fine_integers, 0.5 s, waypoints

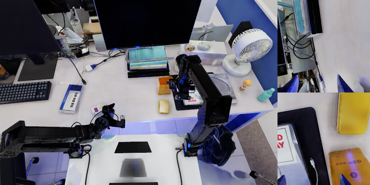R 295 -266 137, 2 -1 -100, 10 100 0, 59. L 207 105 109, 89 -32 -33, -32 10 -94, 46. Camera -180 -46 914, 51 1 -86, -1 -100 -2
29497,-26620,13658,1531,31188,-75,5921,20706,10495,10855,-12448,17397,-12428,4591

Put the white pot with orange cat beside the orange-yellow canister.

36277,-28582,15009,993,30073,-895,3546,20698,10497,10847,-12434,17407,-12424,4508
